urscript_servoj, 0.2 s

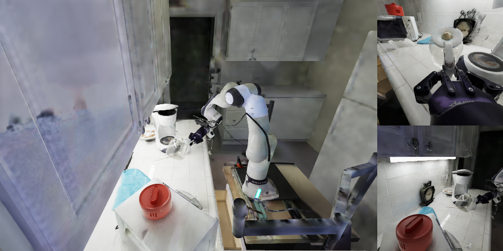R joints -45 18 -21 -128 71 95 33, 403 -310 273, 72 59 -36, 63 -77 0, 29. Camera 454 827 999, -3 -89 -45, -100 4 0
servoj([-0.7820, 0.3155, -0.3623, -2.2285, 1.2390, 1.6530, 0.5760])
rq_move(171)

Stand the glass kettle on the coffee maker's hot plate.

servoj([-0.6926, 0.1292, -0.3588, -2.3494, 1.1603, 1.8421, 0.6903])
rq_move(255)
